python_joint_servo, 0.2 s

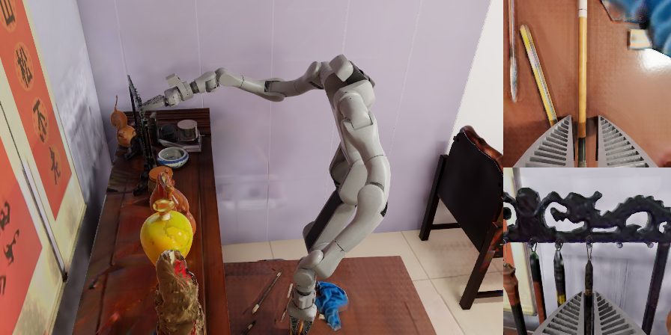R joints -36 -44 -13 -91 48 -39 1, 826 -312 563, 95 20 -26, 21 -98 0, 8. L joints 89 64 12 -69 45 -34 -43, 225 556 15, 0 0 -100, -90 44 1, 27. Camera 517 1572 1486, -8 -82 -56, -99 10 0
right.servo_j([-0.628, -0.760, -0.234, -1.580, 0.845, -0.689, 0.023])
right.gripper.move(0.008)
left.servo_j([1.551, 1.120, 0.207, -1.200, 0.791, -0.587, -0.758])
left.gripper.move(0.027)

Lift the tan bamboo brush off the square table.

right.gripper.move(0.000)
left.servo_j([1.547, 1.119, 0.209, -1.194, 0.792, -0.594, -0.758])
left.gripper.move(0.028)
